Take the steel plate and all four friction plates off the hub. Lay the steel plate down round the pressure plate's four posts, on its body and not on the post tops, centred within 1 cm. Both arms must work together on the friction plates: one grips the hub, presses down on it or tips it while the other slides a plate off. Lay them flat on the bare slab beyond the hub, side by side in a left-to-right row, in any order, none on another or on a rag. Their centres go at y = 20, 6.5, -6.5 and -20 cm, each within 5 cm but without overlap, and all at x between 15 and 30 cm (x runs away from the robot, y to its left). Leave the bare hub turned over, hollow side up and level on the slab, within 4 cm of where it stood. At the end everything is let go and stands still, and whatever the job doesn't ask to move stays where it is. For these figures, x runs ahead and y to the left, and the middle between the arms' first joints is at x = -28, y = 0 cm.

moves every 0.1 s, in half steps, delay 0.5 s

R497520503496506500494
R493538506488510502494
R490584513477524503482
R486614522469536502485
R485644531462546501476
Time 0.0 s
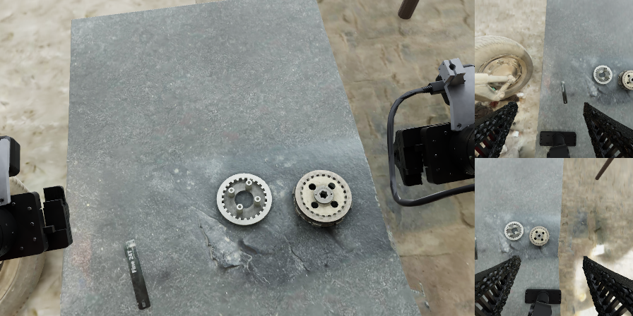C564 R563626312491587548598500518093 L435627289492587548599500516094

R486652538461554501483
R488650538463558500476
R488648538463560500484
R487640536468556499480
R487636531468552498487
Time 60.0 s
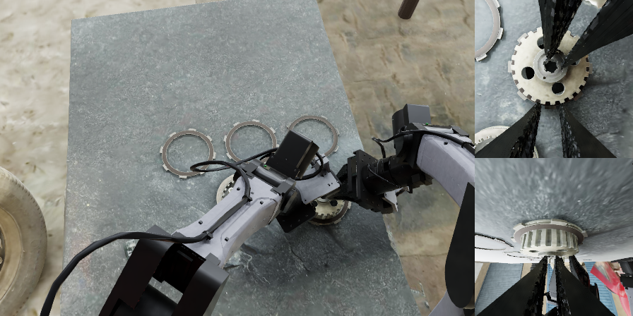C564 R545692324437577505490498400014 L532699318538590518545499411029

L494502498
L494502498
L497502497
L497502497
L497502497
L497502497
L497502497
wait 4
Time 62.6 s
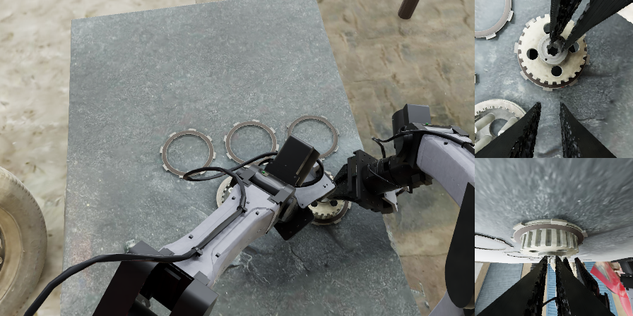C564 R545692324437577505490498400014 L527692313531592523561499421029

L518472525512496492500
L516472524512498492500
L516472524512498492500
L517472522510498491500
L517472522510500491500
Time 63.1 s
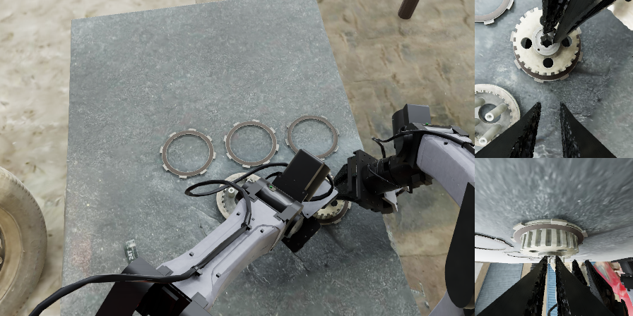C564 R545692324437577505490498400014 L528693309528593523566498425029

L516474520510500491500
L513474516509500493500
L512476514507500494500
L507480509506500496500
L505480509
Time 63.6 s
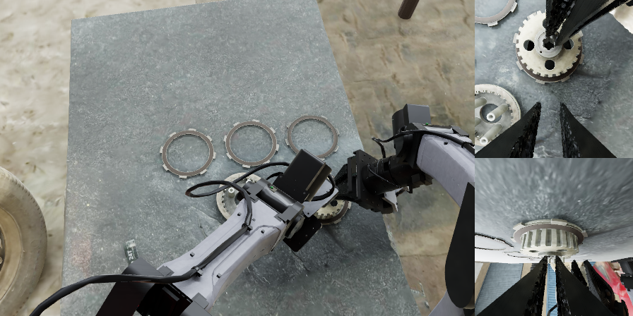C564 R545692324437577505490498400014 L528693309528593524567499426029

L506482507
L504482506
L503486503
L501490503
L500496500
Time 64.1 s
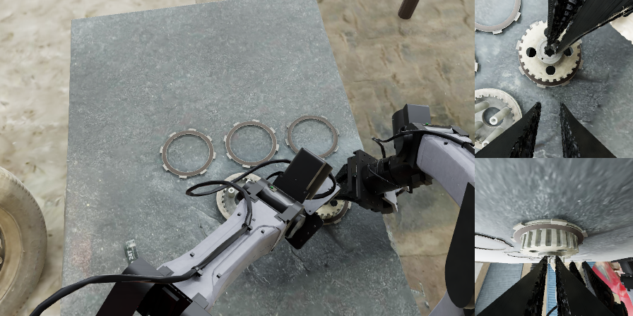C564 R545692324437577505490498400014 L530692311530592526567500426029

hold
hold
hold
L498502504498506499500
L495500507498514499500
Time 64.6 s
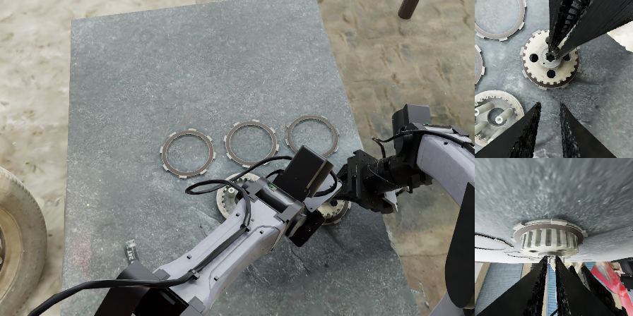C564 R545692324437577505490498400014 L530690312531591528567500426029

L489500515498530499500
L486504518497544501500
L481512514494546504500
L482528501490542504500
L488546482484532506500
L490558472480524507500
L492558473480516507500
L490554476480512507500
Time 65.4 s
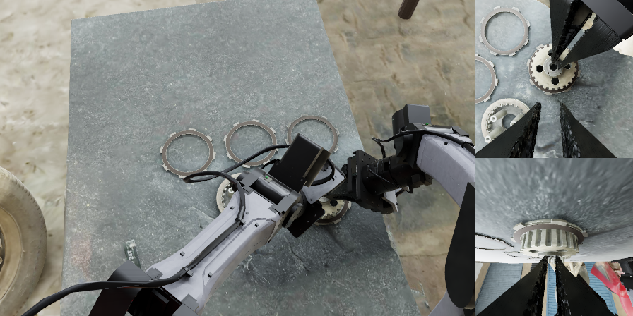C564 R545692324437577505490498400014 L530684318536588531558504418029

L492552479481510505500
L491552481481508505500
L490546483483506504500
L492526488488504502500
L497508492
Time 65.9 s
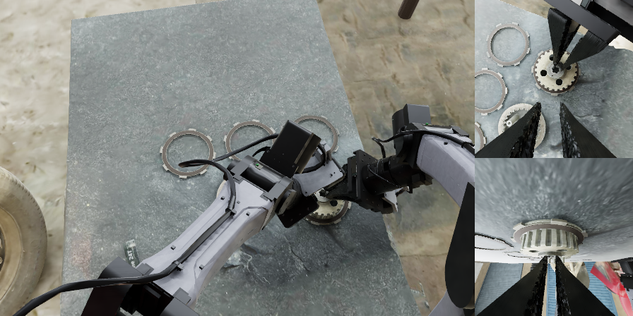C564 R545692324437577505490498400014 L530683318539588528549506413029

L500502496
hold
hold
hold
L501506503
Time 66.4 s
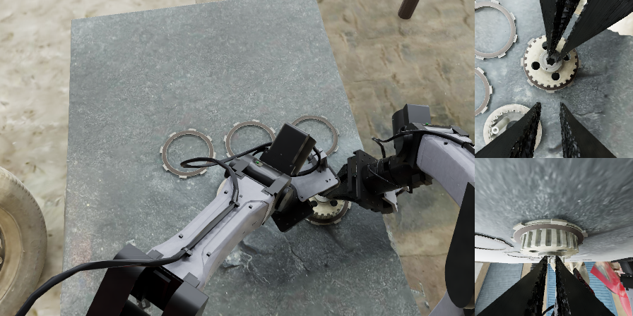C564 R545692324437577505490498400014 L528689316538591519545499411029

L503512503
L508526508
L514538513
L517542516
L522540520
L522526520508500497500
L520518519508500497500
L515510515508498497500
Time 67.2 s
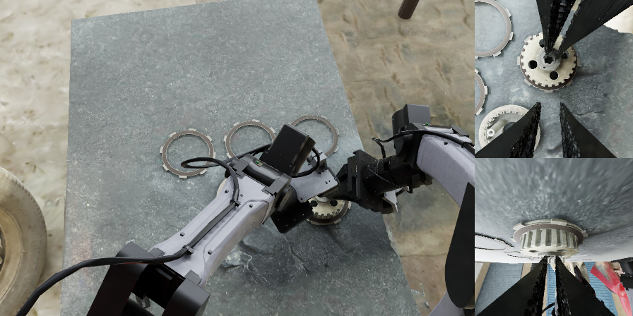C564 R545692324437577505490498400014 L528694315537592516545497411029

L513508514508498497500
L512504512507498499500
L509506508505498498500
L508506508
L508506508
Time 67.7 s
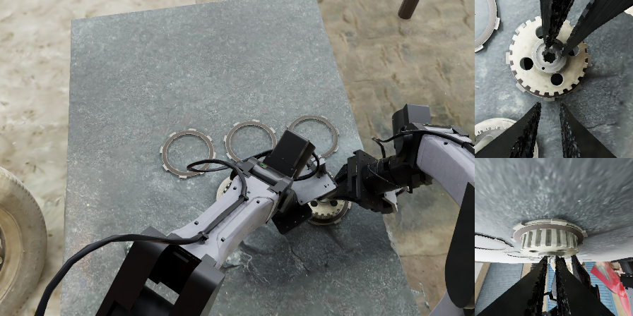C564 R545692324437577505490498400014 L529699317537592515545497411029

L508506506
L507506505
L504506502
L500506500
L499506497
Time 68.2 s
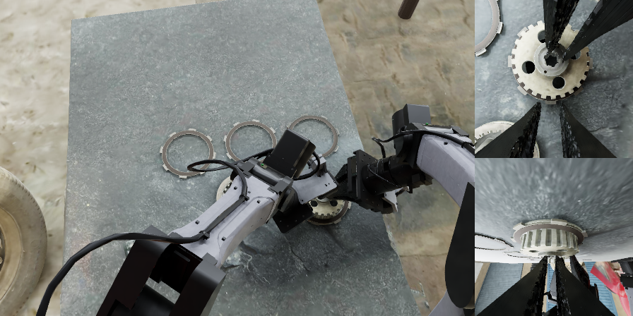C564 R545692324437577505490498400014 L530699318538591517545498411029

L498506495
L496506494
L495504496
L496502500
hold
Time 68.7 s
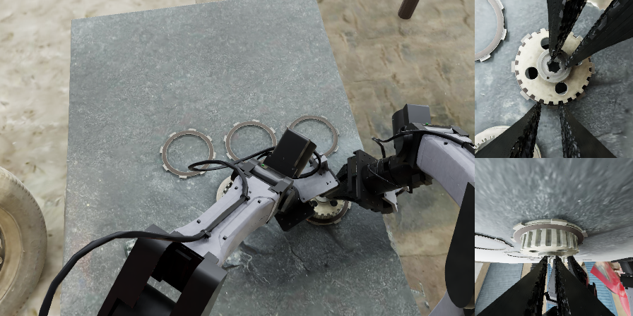C564 R545692324437577505490498400014 L531699319539590519545499411029

hold
hold
hold
L498500499499500502481
L498502499499500502481
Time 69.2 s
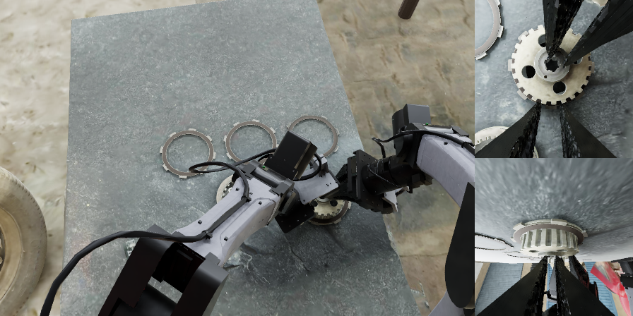C564 R545692324437577505490498400014 L531699318538591519545499411029

L498500499499500502489
R501504498 L498500499500500500495
R501504498
L498502499
R501504498 L498496499500500500505
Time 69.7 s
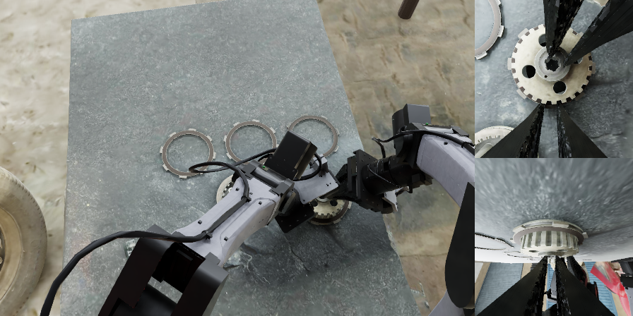C564 R545692324437577505490499400014 L531699318538591519545499411015

R501504498 L498492499
R501504498 L498480499
R501504498 L498466499
R501504498 L498450499
R501504498 L499434502
R501504498 L501428503
R502504496 L503428503
R502504496 L503434503
R503504497 L503438503506500496500
R503504499 L503442503506500496500
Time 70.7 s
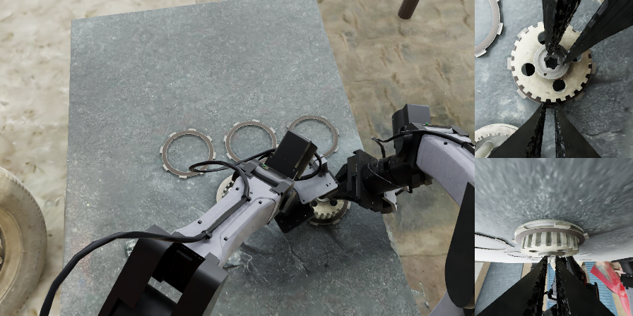C564 R545692324436577505490499400014 L530698318536592517546498411015

R501502498 L505440504507500494500
R503486497 L506440507509500495490
R505472498 L506440507509500495490
R516438498 L506436507507500494490
R528404496 L505440504507500494490
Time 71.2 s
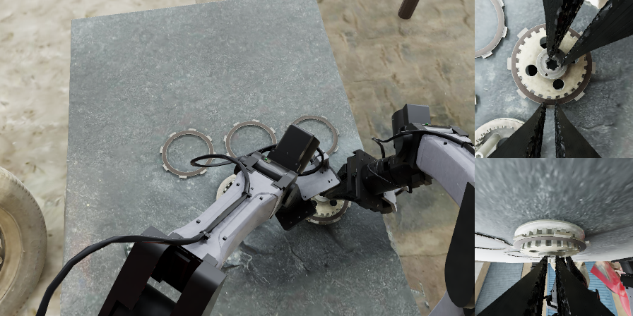C564 R545692324436577505490499400014 L530696318536592516546498411015

R543380496 L489444506504494495490
R558368492 L474442506503488497490
R553384483 L435446514503472497490
R539402475503496503500 L404452522506458496490
R514428473503490497500 L366468528506442496490
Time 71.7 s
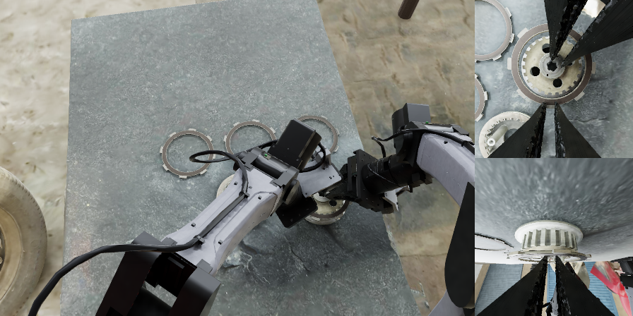C564 R546690324438578503491496400014 L530691318536592517546499411015

R499444478507488490500 L349490527503434499490
R488456486511480474510 L352500533505432498490
R480464491516474461510 L357500535508432497490
R476466496519468449515 L356496537508432497490
R481468505523468445510 L355490539510432498490
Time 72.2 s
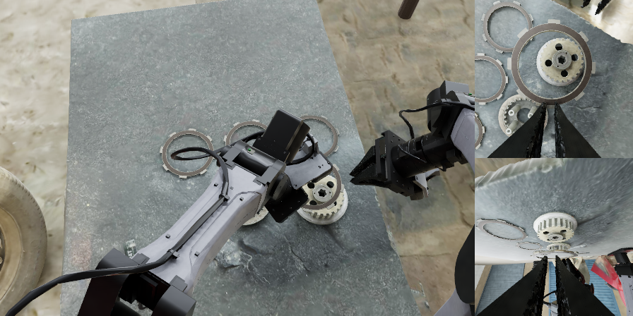C564 R555678325438579502490495401014 L518682319532592523560499420015

R487472514525472441514 L355490539512432498490
R493474521528474440509 L353494533512432498490
R496474524528474438514 L354496532511432500490
R495472528530474439510 L352496533511432500490
R498474530529476443512 L363504531511440500490
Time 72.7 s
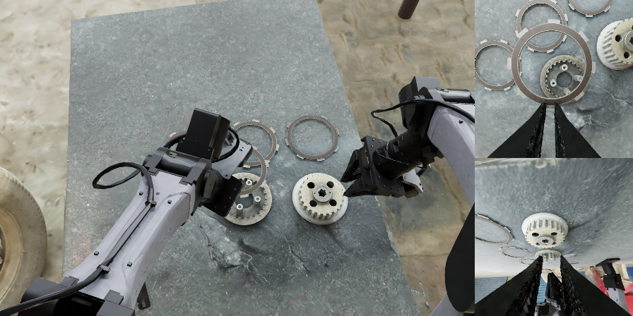C564 R549681321458590492509495401033 L488683323518593533589499454015

R500480530527478446507 L374514531511448500490
R507490529522488459505 L401540530508464501490
R512500529518494473500 L423566528506478500490
R515498526515500485500 L449586524504490502490
R516496520513502490500 L463594515
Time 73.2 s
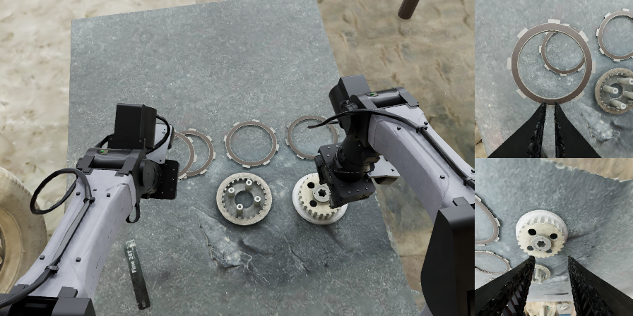C564 R542685320495600494532496405054 L459683326502592538600500496015

R512492512507502494500 L477580514
R511488509506502496500 L484564517506500500490
R509486508505502498500 L489548517508502501490
R510484507505502498500 L490542513506502502490
R508484506 L490536509
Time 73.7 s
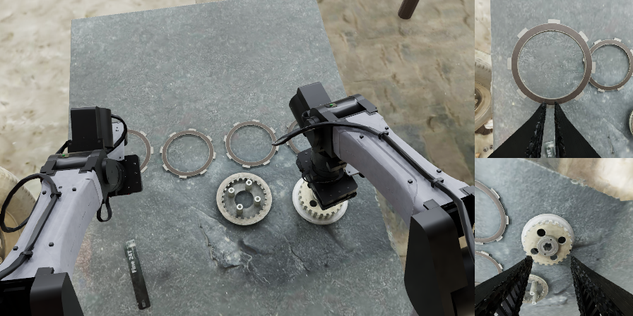C564 R542688323512599501538497408059 L445692329495592539599500513015

R509484504 L491532507
R507484503 L491532505
R506484502 L490532502
R504484502 L490532502
R502484501 L491532501
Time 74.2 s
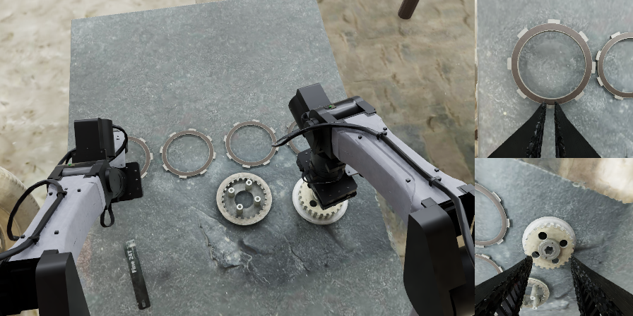C564 R542689324513599502538497408059 L444696330495591541599500513015

R502486501 L494528500
R502486501 L495514502
R502486501 L498502506
R502486501 L498496506
R499490502
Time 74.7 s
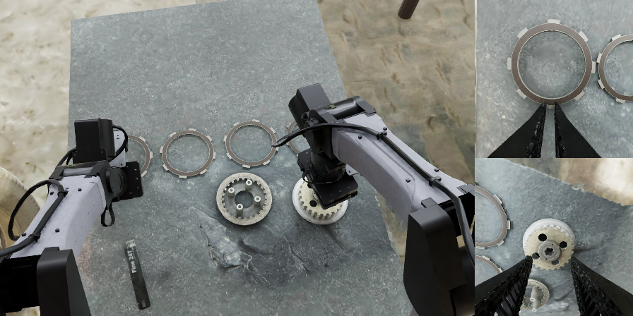C564 R542688324514599502538497408059 L443698330495591541599500513015

R499494502
hold
hold
hold
R499506502
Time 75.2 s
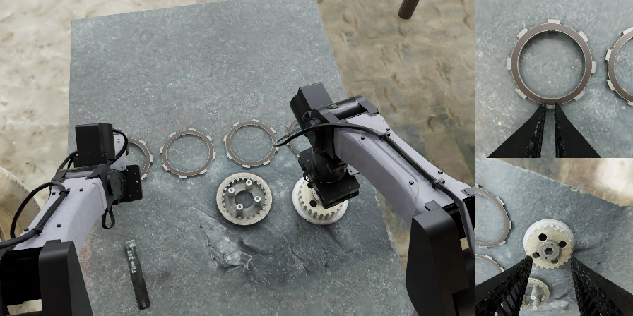C564 R543687324514599503538498407059 L443700331494591542599500512015

R498514504
R498524504
R500536506
R500542506
R498548504
R500550500
R500552500
R501550498
R501548498
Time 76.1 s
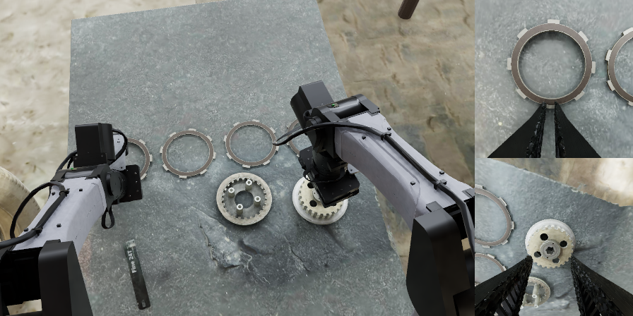C564 R543687325513599505538499407059 L443700331494591542599501512015

R500546496
R500544496494500498500
R500544494494500498500
R500542494493500497500
R500542494493500497500
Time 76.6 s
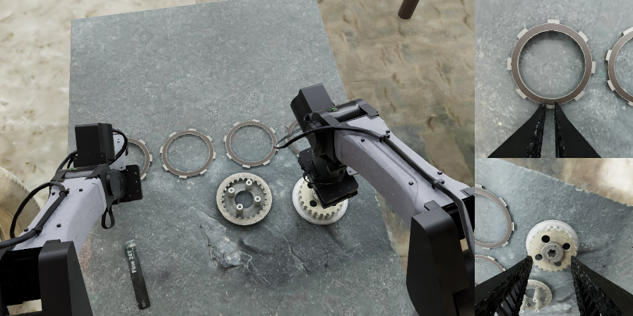C564 R542689325513599506538501407059 L443700331494591542599501512015

R500536494494500498500
R500524496
R498508499
R497504501
R499504502
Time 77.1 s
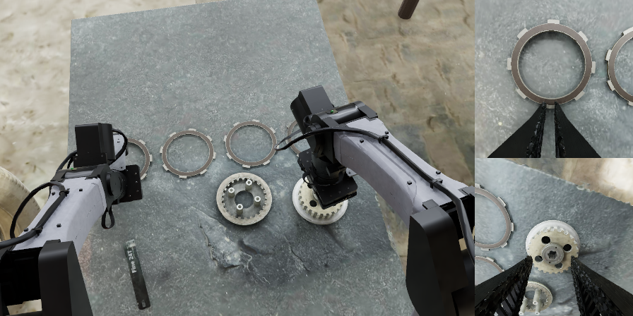C564 R543691325513599505537500407059 L443700331494591542599501512015

R499506502500498500463 L500498500501500498516
R497506501500498500463 L500498500501500498516
R498504499498498499481 L500484500500500500512
R499504497498498499486 L500470500
R499504497498498499486 L501436503
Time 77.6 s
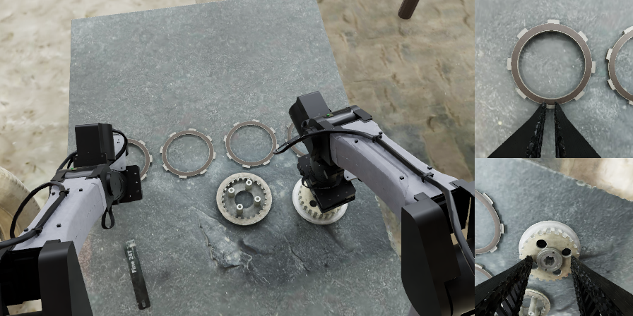C564 R543694324514599504537499407050 L443700330495591541599501512016

R501504498498498499486 L502400510504502500500
R501504498 L518382523514512497500
L535380526522522494500
R501496498 L564406529528540490500
R501488498 L587430535532554485500
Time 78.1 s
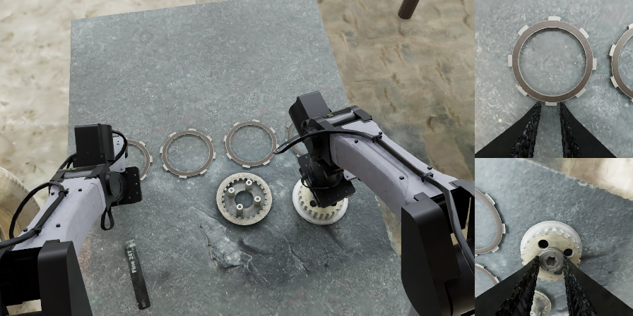C564 R543694325513599504537499407037 L443699329495592538599501512029

R499470497497500501490 L601444538539564486506
R499450497 L613444541546568485506
R491428496495502511490 L615444536551572487506
R483410495497502523490 L614438533556572487500
R468404489494506539490 L612434528561572489500
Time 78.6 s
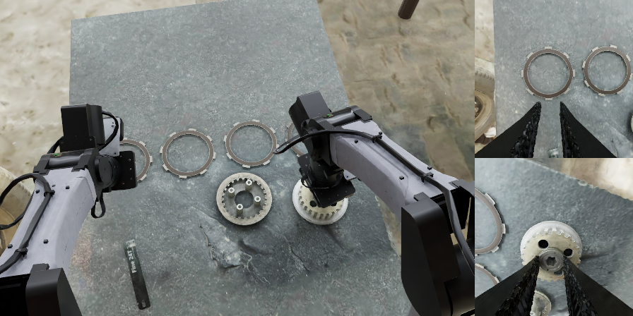C564 R543694325513599504537499407037 L447685333504588547600496499030

R458404480493508553490 L612432522563572490500
R447398477494508565490 L612428513567572491505
R438392478497508575490 L612426508569572490505
R432390482501506579490 L608426496571570491505
R428390485504506584490 L605426488571570491500
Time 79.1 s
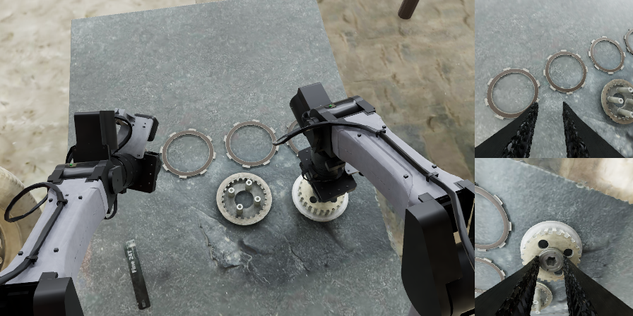C564 R542689325509600501536498407037 L462684336528578556593492465037

R427392487505504585490 L603426478573568492500
R427396487507504586490 L601424471575568493500
R431404484509502586490 L597426461577568493505
R433406489513502588490 L594426453578568494505
R439406496520502591490 L588428442581566493505
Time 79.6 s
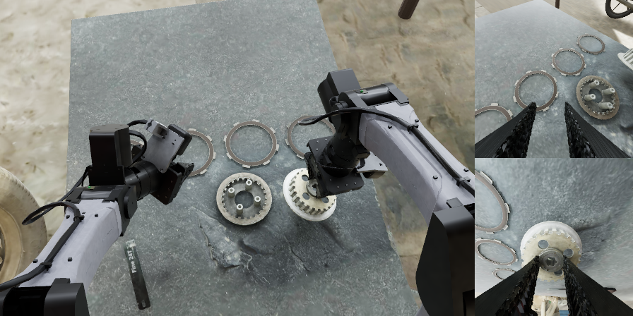C564 R536681323476597495527502404037 L478681334553560560574501433043

R445400503524502593490 L583430433581566493500
R453398504528500592490 L578432424581564493500
R457396508532500594490 L574434418582564491500
R465398505534500588490 L568440416577560492500
R472398505537500583490 L564448414575558493500
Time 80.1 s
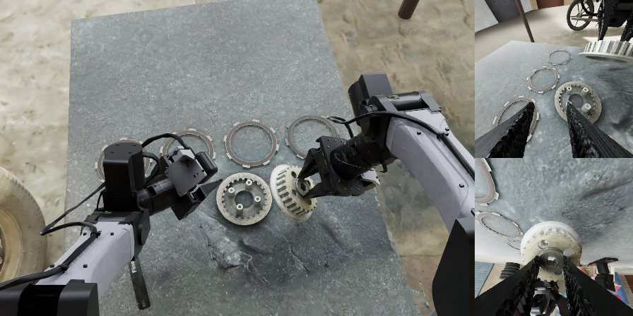C564 R529676320436577495517508402037 L493678326576538552546526415049

R477396508538498570490 L559456434560546493500
R481396509536498559490 L553466451546536493500
R483400508533496546490 L542476468532526496500
R485406505527496538490 L532490476519518497500
R488412502524496532490 L523496482512514497500
